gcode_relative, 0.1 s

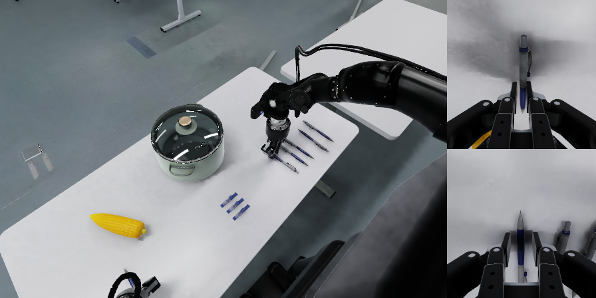R 404 -220 16, -10 -1 -100, 13 -99 0, 29. L 329 374 21, 34 1 -94, -1 100 0, 14. Camera 166 219 725, 43 -36 -83, -64 -77 0

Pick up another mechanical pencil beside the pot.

T1 G91 G1 X0.4 Y0.1 Z0.0 A0.0 B0.2 C-0.1 S0.0
T2 G91 G1 X0.6 Y0.2 Z6.2 A0.0 B0.0 C0.0 S13.1
